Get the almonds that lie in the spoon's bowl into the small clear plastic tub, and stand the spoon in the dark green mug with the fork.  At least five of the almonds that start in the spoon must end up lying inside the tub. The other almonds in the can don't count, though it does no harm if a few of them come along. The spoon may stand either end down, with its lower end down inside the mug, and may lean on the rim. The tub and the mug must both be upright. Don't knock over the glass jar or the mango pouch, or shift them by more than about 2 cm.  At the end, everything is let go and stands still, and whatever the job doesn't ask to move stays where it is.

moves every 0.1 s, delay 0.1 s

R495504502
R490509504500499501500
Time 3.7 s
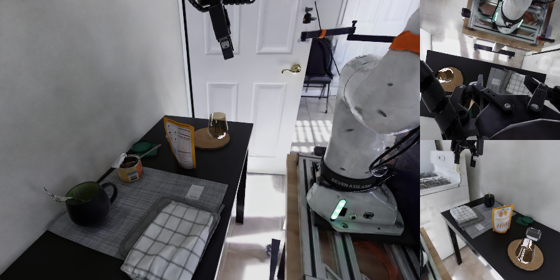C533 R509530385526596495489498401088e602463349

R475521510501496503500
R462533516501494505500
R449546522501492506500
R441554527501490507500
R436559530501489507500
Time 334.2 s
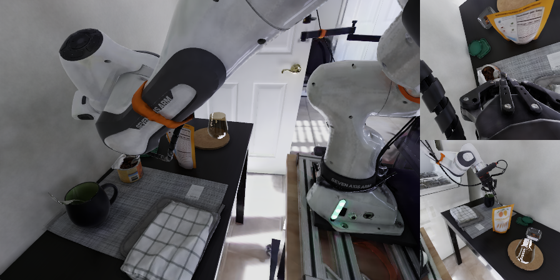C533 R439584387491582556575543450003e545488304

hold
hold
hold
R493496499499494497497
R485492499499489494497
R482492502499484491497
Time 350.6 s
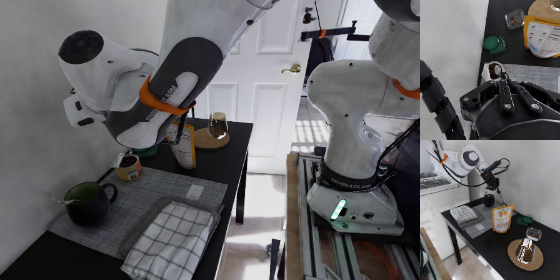C533 R431583391482579559591535480003e541483312

R508502496496517507497
R507502496496516507497
R507502496496516507497
R508502495496516507497
R508502494496516507497
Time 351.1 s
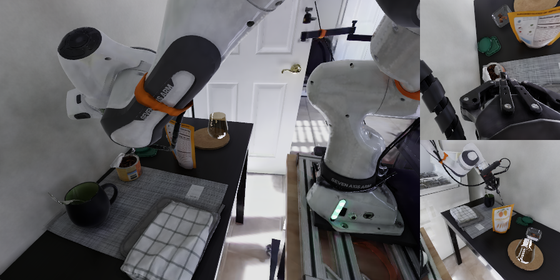C533 R433583391485580558581543461003e542484310

R506502494497512505497
R504502494498507503497
R503502495499504501497
R503502496
R503503496
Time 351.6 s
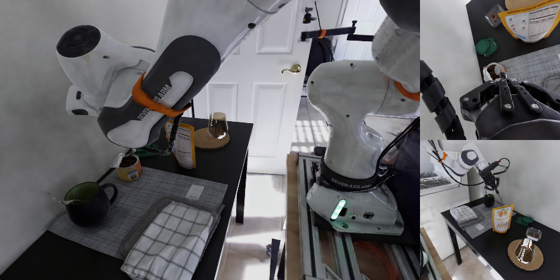C533 R434582390486581557574547452003e542485309

R503503496
R503502497
R501501498
hold
hold
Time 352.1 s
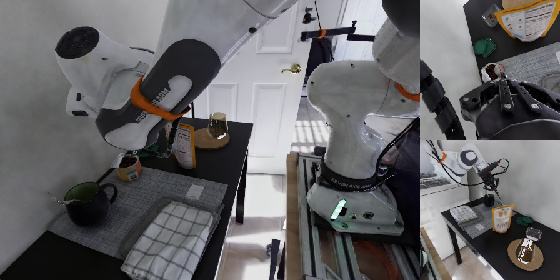C533 R435583389488581557573546450003e543485308

hold
hold
hold
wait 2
R509505504496495498497
R518511508493491498497
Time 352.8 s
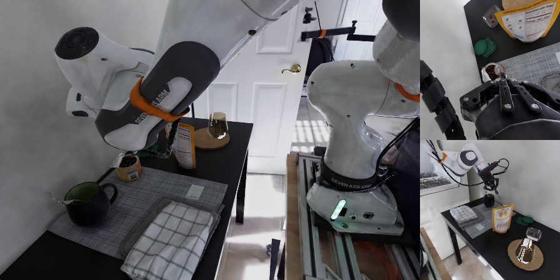C533 R435583389488581557574546451003e543485308

R517511509492487499497
R512510506491483501497
R505507502490481502497
R501504500490479503497
R498502500490479503497
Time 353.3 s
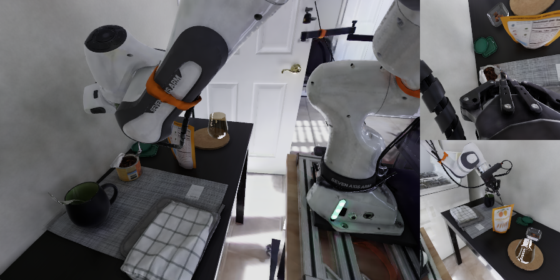C533 R438584394481583552582543461003e544480313

R496501501491478503497
R494500501491479503497
R492500500491480503497
R491501498492480503497
R490500497492480504497
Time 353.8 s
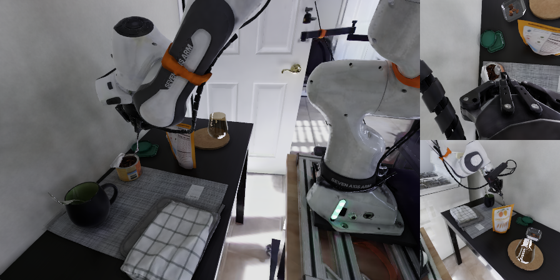C533 R437583399470585543588542478003e545472327

R490499497493481504497
R490498497493481503497
R490499498494481502497
R490499500496481502497
R490500499497485502497
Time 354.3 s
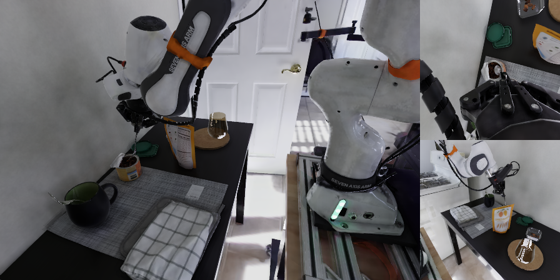C533 R435586403464587532592540495003e545468342

R491503497498489502497
R492505494498492502497
R491506492498493502497
R492506492498495502497
R493506494499497503497
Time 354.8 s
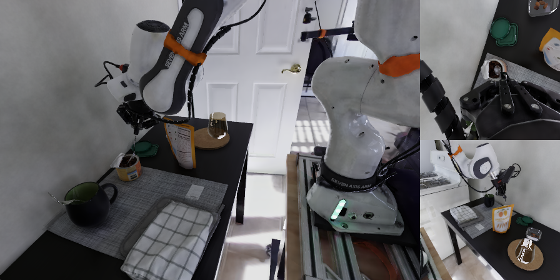C533 R433589404462588526592539505003e543468350

R494503496500498503497
R494504496
R494506496
R495507497
R495507498
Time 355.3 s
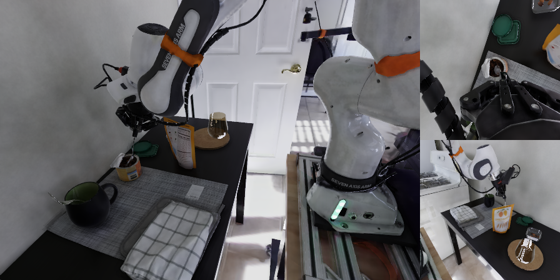C533 R432590403461588525592539506003e542469351

R495506498
R495505498500500502497
R495503498
R495502498
R496501498
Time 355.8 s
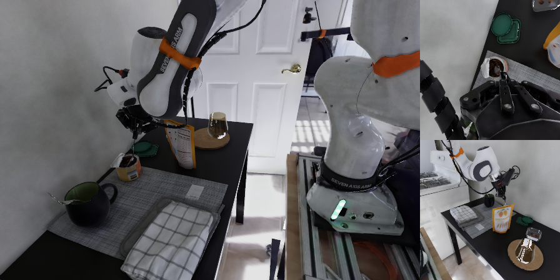C533 R432592403461589525592539505003e541469351

R496501498
R497502498
R498502499
hold
hold
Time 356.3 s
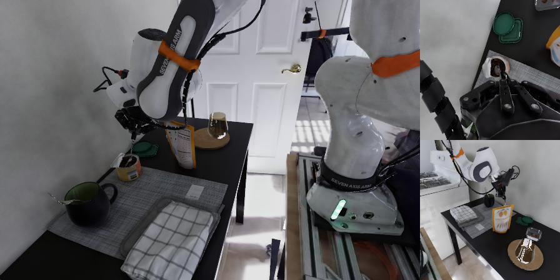C533 R430592402459588525591541506003e540470351

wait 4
R500501500
R500502500501499500497
R500502500
R500502500
R501502500
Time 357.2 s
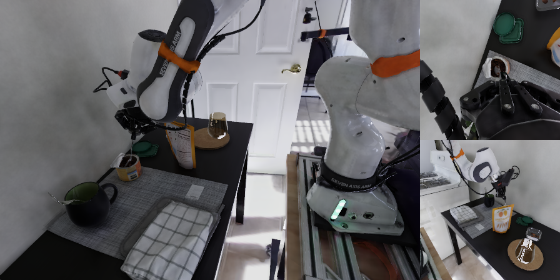C533 R430592402459588525591541506003e539470351

R501502500
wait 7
R501501500
hold
hold
hold
hold
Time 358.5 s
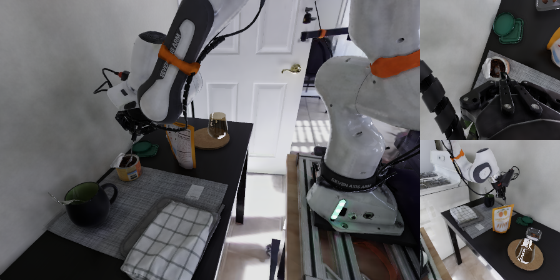C533 R430593403459587525591541507003e539470351

hold
hold
hold
hold
hold
R500501500
hold
hold
R500501500
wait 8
R500501500
hold
R500502500
R500502500
hold
hold
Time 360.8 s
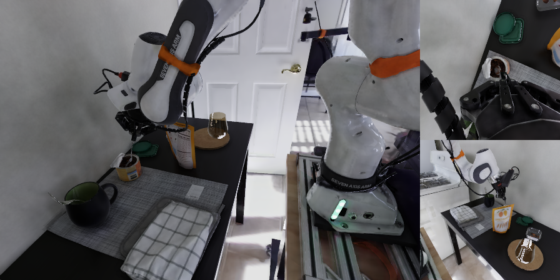C533 R430593403459587525591541507003e539470351

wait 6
R500500500
R500499500
R500498500
R500497500
R499497500
R498497501
R497497501
R496497502
R495497502
R494497502
R493497503
R492497503
R493497503
R494497502
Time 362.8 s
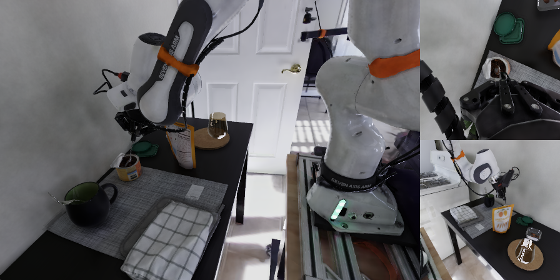C533 R430594403459587526591541507003e538471351

R495497502
R495496502
R496496502
R497497502
R498497501
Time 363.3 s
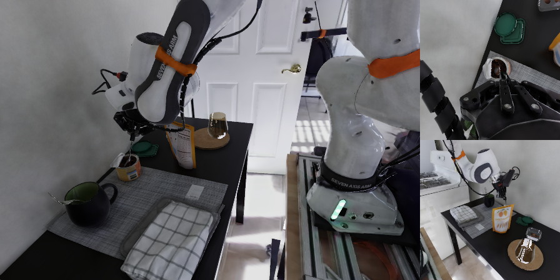C533 R429593403459588526591541507003e537471351

R499498500
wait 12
R500499499
R499499500
R498499500
R498499500
R497499501
R497499502
R496499502
R496500503
R497500503
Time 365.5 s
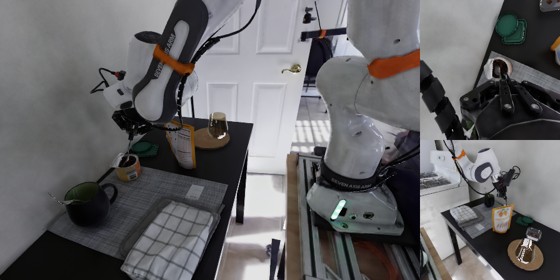C533 R428593403459587525591541507003e537471351

R498501503
R498501504
R498501504
R498501503
R499501503
R499501502
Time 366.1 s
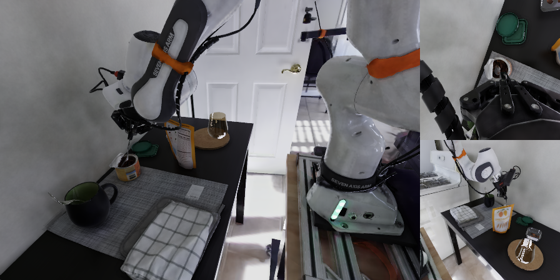C533 R427592403459588525591541507003e537471352

hold
hold
hold
hold
hold
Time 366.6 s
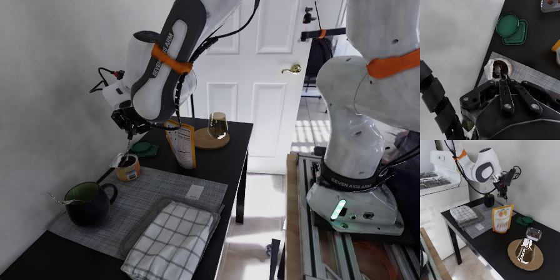C533 R427593404459588525591541507003e537471352

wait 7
R500499500
R500498499
R499499500
hold
R499499500
R499499500
R498499500
hold
R498500500
R498500500
R498500500
R498501500
R498501500
hold
hold
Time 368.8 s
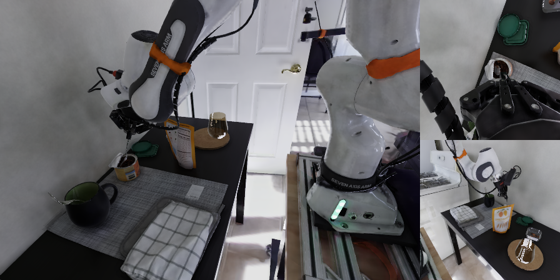C533 R426592404459587525591541507003e536472351

hold
hold
hold
R502500500
R504500500
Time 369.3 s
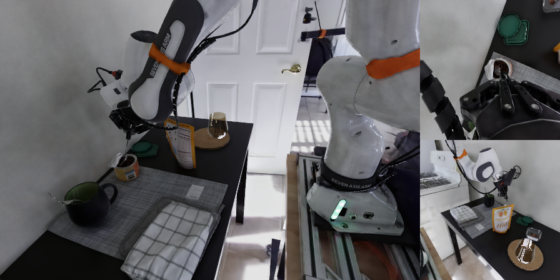C533 R426593404459588525591541507003e536472351

R504499499
R505498499
R507498498
R508499498
R510499498
R511500497500502501497
R512500497500503502497
R511498496500503503497
R510498495500503504497
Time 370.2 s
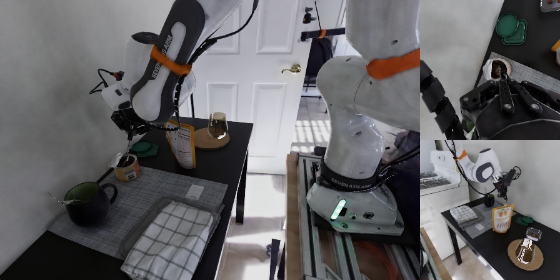C533 R427593404460588526591540506003e536472351

R511498495500503505497
R511498496500504505497
R511498496500504505497
R511497496500504505497
R510497495500503505497
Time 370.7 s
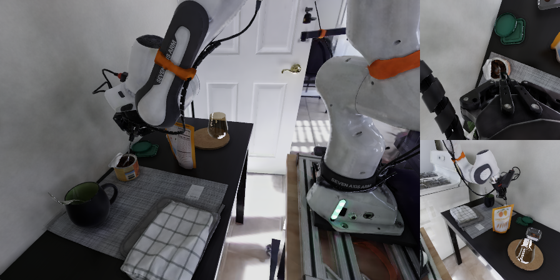C533 R428594403458586527590543503003e536472350

R510497495500503505497
R510497496500504505497
R510497496500504505497
R510497496500504505497
R509498496500504505497
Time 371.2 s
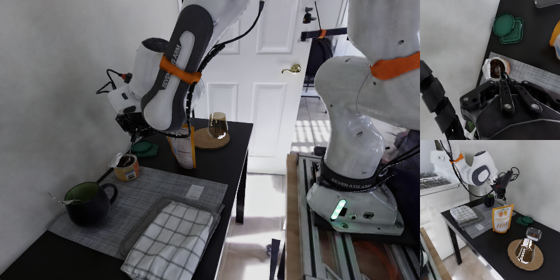C533 R430594402456585529589546501003e537472349

R509498497500504506497
R508499497500504506497
R508499497501504506497
R508499497501505506497
R508499497501505506497
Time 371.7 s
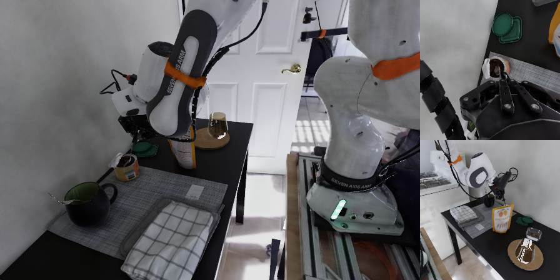C533 R431595401453583530587549498003e537472347

R508499497501505506497
R508499498501504506497
R508499498501504506497
R508499498501504506497
R508499498501505506497
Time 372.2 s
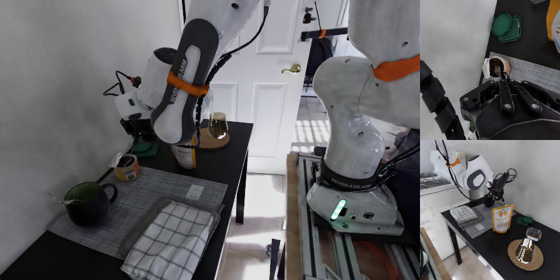C533 R432596400451581532585553496003e536473345

R508499497501505506497
R508498497501504506497
R508498497501504506497
R508498498501504506497
R507497497501504506497
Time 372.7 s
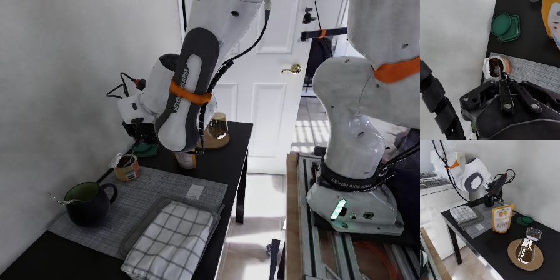C533 R433597399448578534582557493003e535474343

R506496497501504506497
R505494498501503505497
R504494499501502504497
R504494500501502503497
R505494500501502503497
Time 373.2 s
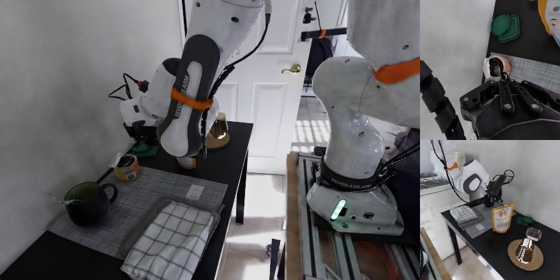C533 R433597399447577536580559492003e534475341

R505494500501502503497
R505494500501502503497
R504495500
R504497500
R502498501
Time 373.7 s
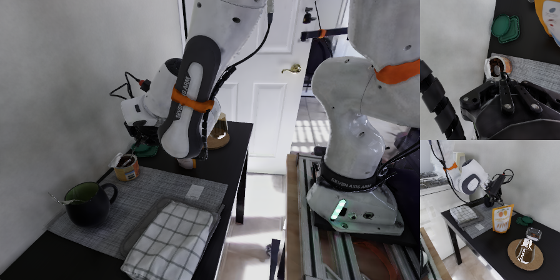C533 R434596398446575537579561492003e534475340

R501499501
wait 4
R500501499
R501502499502499500497
R502502499
R502503499503499500497
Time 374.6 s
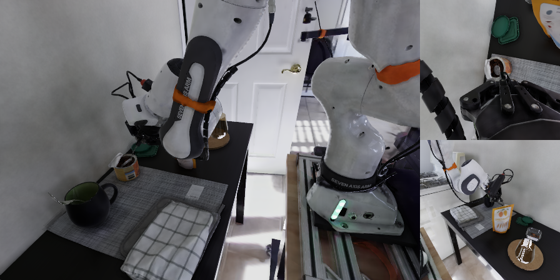C533 R435596399446575538578561492003e534475340

R502503499504499500497
R501502500505499500497
R501502500505499500497
R501502501505499500497
R501502502505499500497
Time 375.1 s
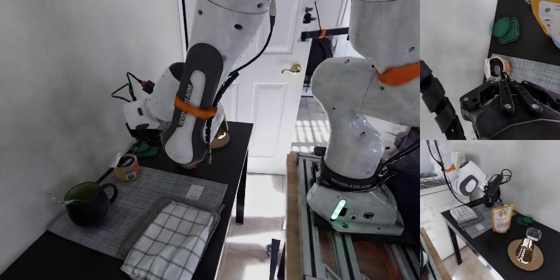C533 R435596397445573540578562494003e534476337

R501502502506499500497
R501502502506499500497
R501502501506499500497
R501502501506499500497
R501502501505499500497
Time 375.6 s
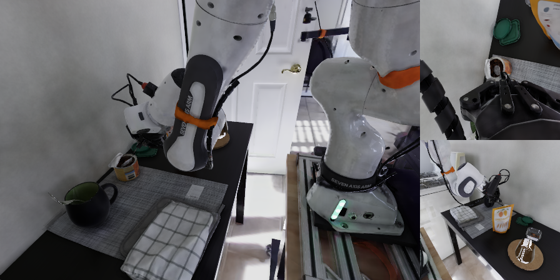C533 R435597397444571543577564497003e532478333

R500502502505499500497
R501502502505499500497
R501501502505499500497
R501502502506499500497
R501502501506499499497
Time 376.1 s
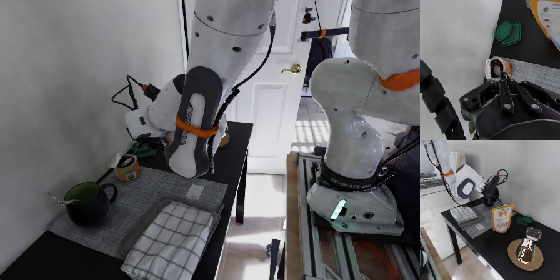C533 R436597397443568546576565500003e531480329

R501502501506499499497
R500501501506498500497
R499500501505498500497
R498500502504499500497e497509486
R497500503e498508489
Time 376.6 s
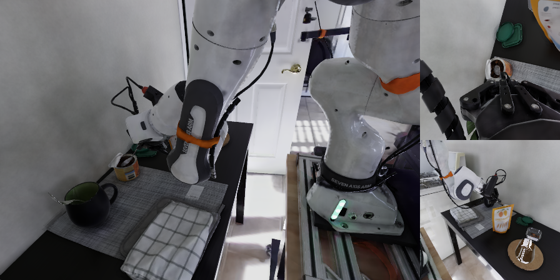C533 R436597396442565548576565503003e530483325

R496500502
R496503502
R495503502
R494503502
R492502502
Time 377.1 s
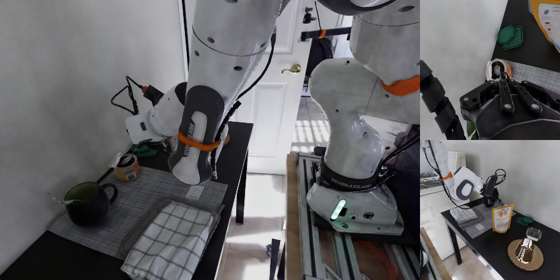C533 R435597397442564550575566504003e530484323

R491503502
R491503503
R492504503
R492504503
R492504504
